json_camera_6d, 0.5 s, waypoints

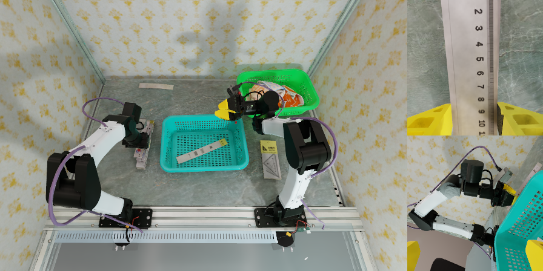R 61 -98 772, -99 8 -9, -8 16 98, 93. L -276 39 880, -3 31 95, 100 5 2, 34. Camera 855, 0 -50 -87
{"right": {"position": [0.061, -0.098, 0.772], "rotation": [-0.096, -0.984, 0.149, -0.081, 0.157, 0.984], "gripper": 0.093}, "left": {"position": [-0.276, 0.039, 0.880], "rotation": [0.043, -0.949, 0.311, 0.999, 0.050, 0.015], "gripper": 0.034}}

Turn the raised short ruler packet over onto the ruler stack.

{"right": {"position": [0.061, -0.097, 0.772], "rotation": [-0.102, -0.983, 0.156, -0.077, 0.164, 0.983], "gripper": 0.093}, "left": {"position": [-0.272, 0.047, 0.894], "rotation": [0.056, -0.954, 0.296, 0.998, 0.054, -0.016], "gripper": 0.028}}
